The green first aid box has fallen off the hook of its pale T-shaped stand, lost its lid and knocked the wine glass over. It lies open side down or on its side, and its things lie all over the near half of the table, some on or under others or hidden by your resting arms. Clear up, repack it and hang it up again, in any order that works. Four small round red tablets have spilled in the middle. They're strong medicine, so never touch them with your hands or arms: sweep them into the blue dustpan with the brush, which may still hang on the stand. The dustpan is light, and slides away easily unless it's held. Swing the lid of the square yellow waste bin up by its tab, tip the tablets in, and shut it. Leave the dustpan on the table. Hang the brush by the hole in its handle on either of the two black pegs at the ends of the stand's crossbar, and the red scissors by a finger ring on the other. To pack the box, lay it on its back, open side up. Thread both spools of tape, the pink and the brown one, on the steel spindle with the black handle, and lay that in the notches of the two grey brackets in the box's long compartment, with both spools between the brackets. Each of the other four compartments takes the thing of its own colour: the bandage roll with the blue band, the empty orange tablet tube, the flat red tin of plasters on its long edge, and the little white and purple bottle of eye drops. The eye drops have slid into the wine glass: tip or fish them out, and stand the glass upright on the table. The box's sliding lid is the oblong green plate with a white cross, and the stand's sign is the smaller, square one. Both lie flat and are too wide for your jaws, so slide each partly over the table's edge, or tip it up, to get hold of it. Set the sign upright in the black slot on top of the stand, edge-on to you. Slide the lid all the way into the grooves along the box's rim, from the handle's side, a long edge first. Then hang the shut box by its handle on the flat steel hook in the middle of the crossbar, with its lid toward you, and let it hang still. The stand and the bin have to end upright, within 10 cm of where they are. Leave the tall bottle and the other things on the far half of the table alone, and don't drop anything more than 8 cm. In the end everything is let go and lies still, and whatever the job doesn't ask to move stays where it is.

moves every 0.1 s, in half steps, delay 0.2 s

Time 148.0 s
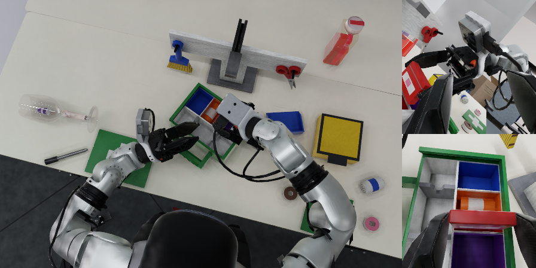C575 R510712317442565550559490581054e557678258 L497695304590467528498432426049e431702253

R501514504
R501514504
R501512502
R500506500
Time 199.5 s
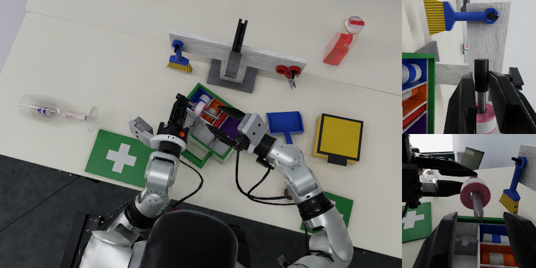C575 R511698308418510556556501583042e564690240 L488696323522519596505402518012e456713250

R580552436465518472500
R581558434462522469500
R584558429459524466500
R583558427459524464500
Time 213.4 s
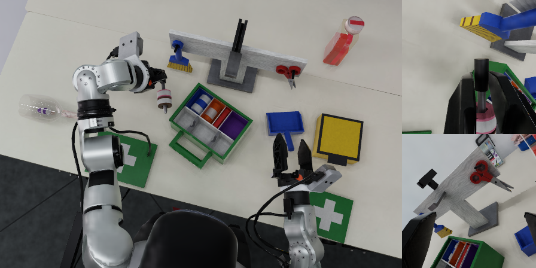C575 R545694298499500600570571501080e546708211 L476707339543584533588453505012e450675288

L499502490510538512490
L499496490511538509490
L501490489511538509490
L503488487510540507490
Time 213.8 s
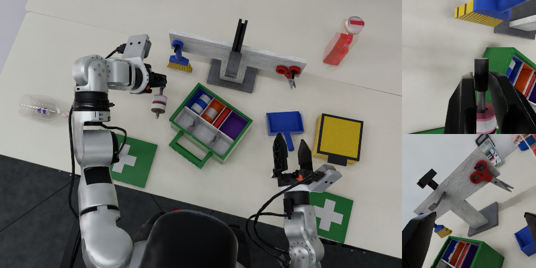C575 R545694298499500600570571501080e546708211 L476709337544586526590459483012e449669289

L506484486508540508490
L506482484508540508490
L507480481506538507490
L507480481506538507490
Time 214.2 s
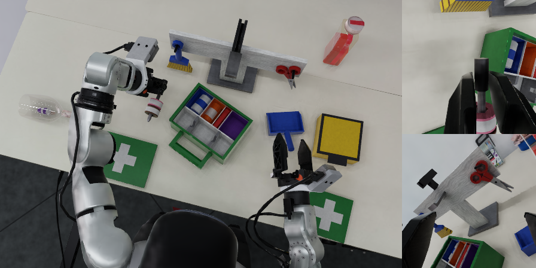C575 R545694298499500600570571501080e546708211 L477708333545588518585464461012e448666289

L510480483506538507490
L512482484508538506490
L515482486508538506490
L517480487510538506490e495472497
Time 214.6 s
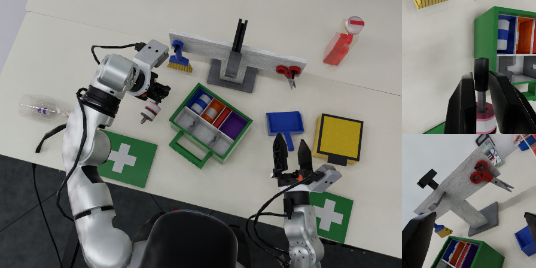C575 R545694298499500600570571501080e546708211 L479707328543590507573470439012e448662288

L517480487511536503490e495474497
L520484484511536501490
L526486482510536499490
L529482486512538499490
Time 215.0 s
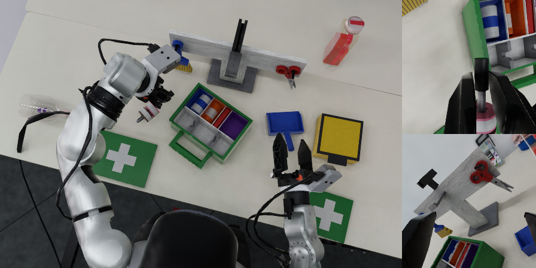C575 R545694298499500600570571501080e546708211 L480707325539592502561476424012e447660288

L526480491515536500490
L526480491516536500490
L528480490516536498490
L530482489517536495490
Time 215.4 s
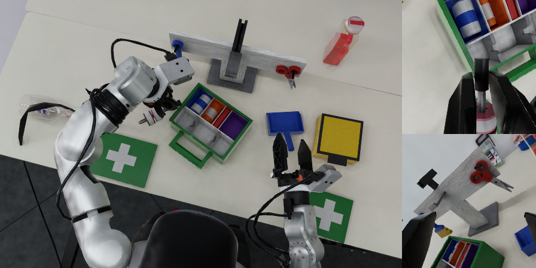C575 R545694298499500600570571501080e546708211 L485707321537593497541480411012e447659288

L533480491517538495490
L535480490517538495490
L535482490517536495490
L538482487517538495490
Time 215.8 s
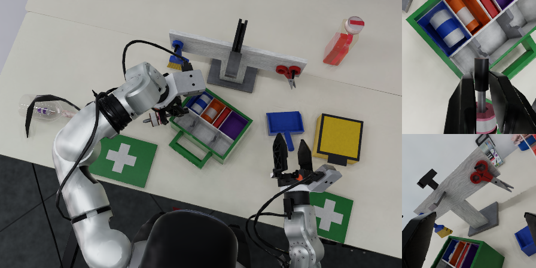C575 R545694298499500600570571501080e546708211 L489707317535593494520486403012e446659288

L540480487517538493490
L542480488515538494490
L544480488515538494490
L544482488514538492490
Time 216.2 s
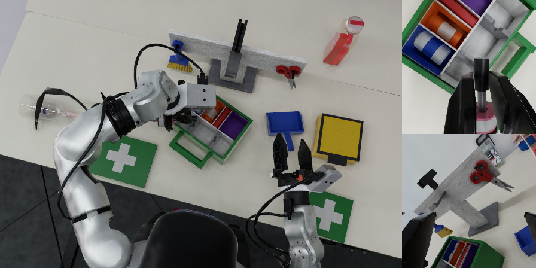C575 R545694298499500600570571501080e546708211 L494708313534594491496492400012e447659288

L542484488514538492490
L544488486512538492490
L546494485510538493490
L546494485508538492490
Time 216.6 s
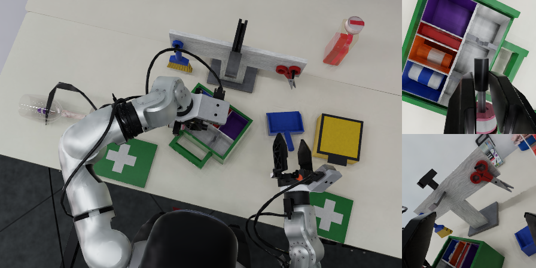C575 R545694298499500600570571501080e546708211 L500709308532594487472496404012e450659289

L546496485506538492490
Re510494497 L542500486507538494490
Re510494497 L541502484505538495490
L528496494505522495490
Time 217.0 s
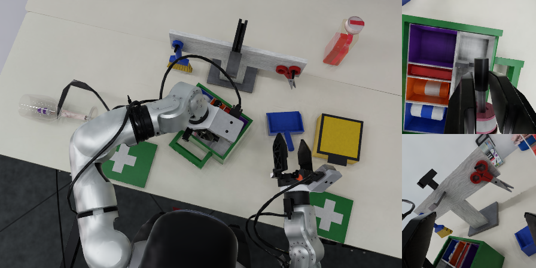C575 R545694298499500600570571501080e546707211 L507711303529594481449498414012e454661290

L518488505504508493490
L510484512504498493490
L510482512502498493490
L510482512502496493490
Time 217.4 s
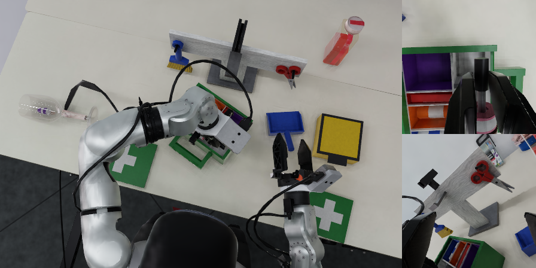C575 R545694298499500600570571501080e547707210 L509713300526594478439498420012e457662290

L510482512502496493490
L509484510503498495490
L507486509
L504492505
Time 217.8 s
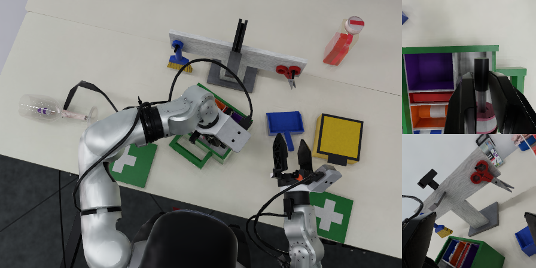C575 R545694298499500600570571501080e547707210 L510712301528594478440499420012e457662290

L502496501
hold
hold
hold
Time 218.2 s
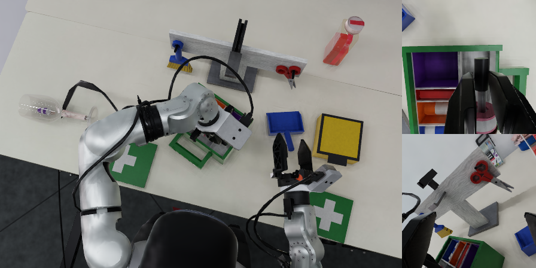C575 R545694298499500600570571501080e547707210 L510711302529593479440500420012e457662290

L500516500
L500532500
L500542500
L496542501
L496536501
L496524499
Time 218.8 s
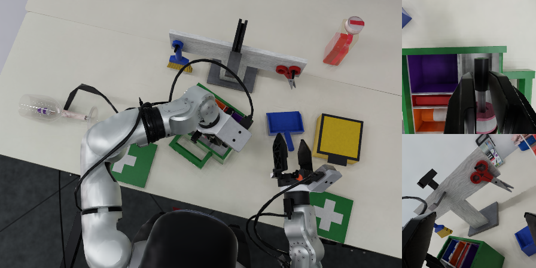C575 R545694298499500600570571501080e547707210 L511716302529593479440501420012e458664290

L498522499
L498522499
L498524499
L496524499
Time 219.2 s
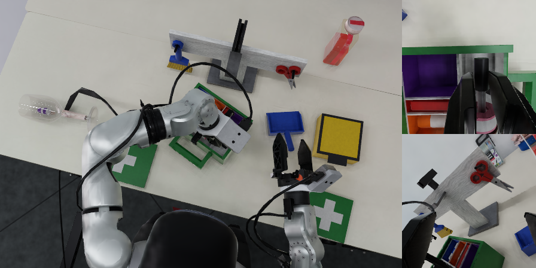C575 R545694298499500600570571501080e547707210 L511719302529593479440501420012e458666290

L496524499
L495522497
L497516497501500502514
L498512499501500502508
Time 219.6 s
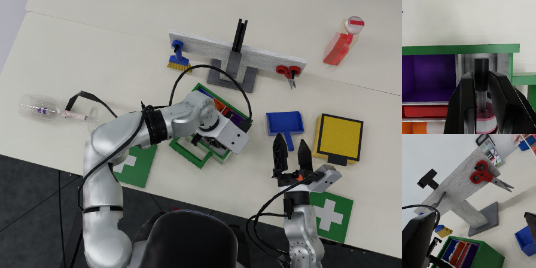C575 R545694298499500600570571501080e547707210 L511722302529593479440501420012e458667290

L498510499501500502505
L495508497
L495508497
L495508497
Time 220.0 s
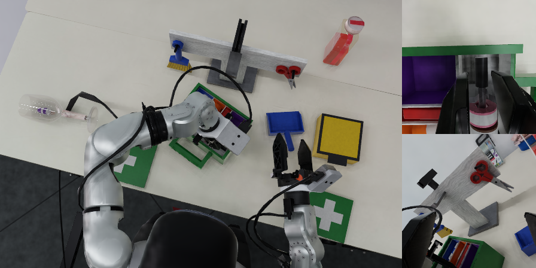C575 R545694298499500600570571501080e547707210 L511722302529594480440502420020e458668290

L495506497
L498504499
hold
hold
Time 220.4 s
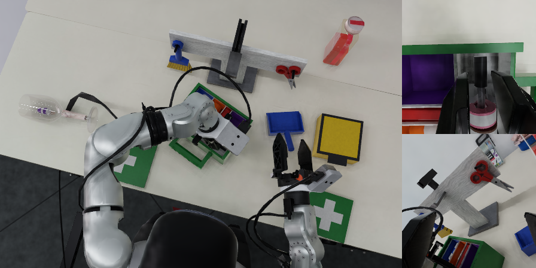C575 R545694298499500600570571501080e547707210 L511723302529594480440501420020e458668290

hold
R501508502500494479495 L493478504
R499516504501488458495 L486456510
R501526504501482437483 L481430514
R501530504502480431485 L483418513
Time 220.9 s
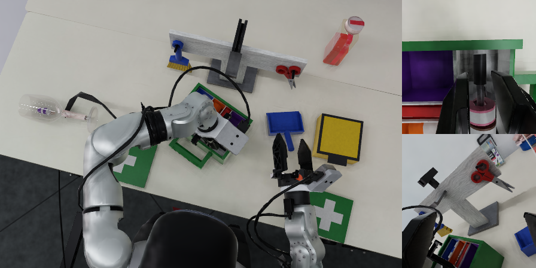C575 R545695298495500600576564504077e549706210 L509721303528594481441501419020e457666290

R502532501503476429489 L490442507
R504532501503476429500 L498470501
R506530498505474428500 L503490497
R508528498505472430500 L504490499
